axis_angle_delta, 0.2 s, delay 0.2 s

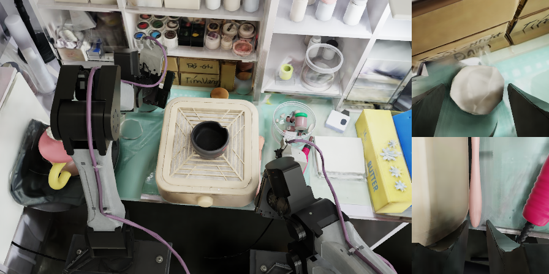R 157 -107 22, 61 23 -76, 1 -96 -28, 22. L 468 193 20, 78 -25 -58, -33 -94 -4, 76. Camera -199 -4 863, 53 4 -85, 8 -100 0

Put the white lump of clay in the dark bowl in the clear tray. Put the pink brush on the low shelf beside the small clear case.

right position: 1.0 -0.5 -0.1; rotation: -0.60 0.60 -0.53 0.4; gripper: 2.2
left position: -0.1 0.0 -0.5; rotation: 0.13 0.41 -0.91 0.5; gripper: 7.7
